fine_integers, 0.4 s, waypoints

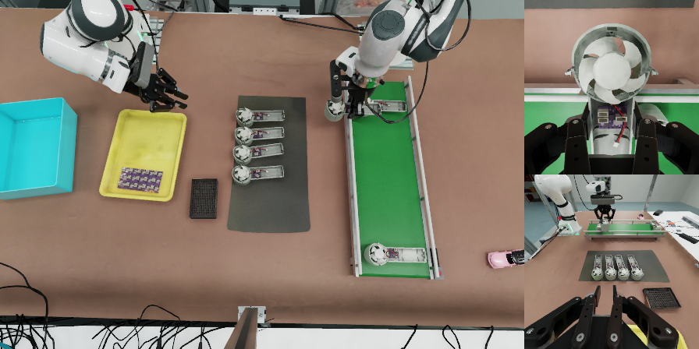R 387 -214 238, 1 75 -66, 100 -2 0, 29. L 361 306 162, 1 4 -100, -100 1 -1, 43. Camera 885 23 1039, -32 0 -95, -2 100 1
38699,-21394,23781,-17368,-17090,-7847,2897,36086,30575,16164,-21855,22109,344,4274

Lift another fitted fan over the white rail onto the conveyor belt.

38672,-21403,23777,-17368,-17088,-7840,2915,37940,42201,14764,-21881,22528,44,256
